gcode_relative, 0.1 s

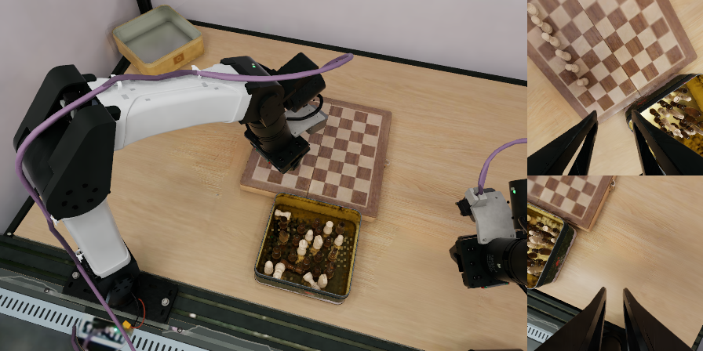R 175 -241 134, 37 17 -91, 42 -91 0, 20. L 294 76 108, 22 -18 -96, -57 -82 2, 41. Camera -119 6 725, 51 14 -85, 27 -96 0

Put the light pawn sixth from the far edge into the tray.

T1 G91 G1 X0.0 Y0.0 Z0.0 A0.0 B0.0 C0.0 S19.5
T2 G91 G1 X8.5 Y5.5 Z-3.5 A0.2 B0.1 C-0.2 S41.8
